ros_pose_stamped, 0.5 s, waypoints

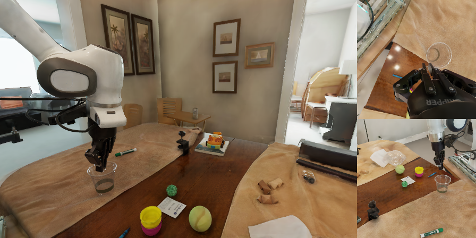R 338 73 153, -11 20 -97, 74 67 6, 16. Camera 204 -449 435, 63 73 -27, 75 -66 -1
pose: {position: {x: 0.3376, y: 0.0730, z: 0.1529}, orientation: {x: -0.399, y: -0.910, z: -0.070, w: 0.089}}
gripper: {position: 0.0158}

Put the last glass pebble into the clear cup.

pose: {position: {x: 0.3506, y: 0.1202, z: 0.1612}, orientation: {x: -0.352, y: -0.936, z: -0.009, w: 0.017}}
gripper: {position: 0.0001}
